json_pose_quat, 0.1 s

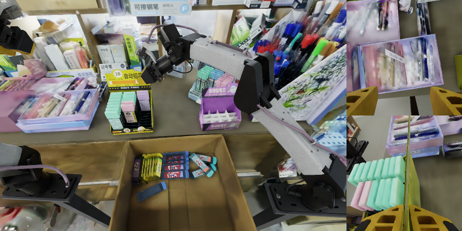R 349 131 165, -25 86 -45, 96 15 -23, 3. L 270 448 308, 48 1 -88, 1 -100 -1, 51. Camera -149 -28 492, 69 5 -72, 5 -100 -2
{"right": {"position": [0.349, 0.131, 0.165], "rotation": [0.455, -0.598, -0.608, -0.257], "gripper": 0.003}, "left": {"position": [0.270, 0.448, 0.308], "rotation": [0.006, -0.968, -0.003, -0.249], "gripper": 0.051}}

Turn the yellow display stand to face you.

{"right": {"position": [0.349, 0.128, 0.157], "rotation": [0.460, -0.600, -0.606, -0.245], "gripper": 0.002}, "left": {"gripper": 0.052}}
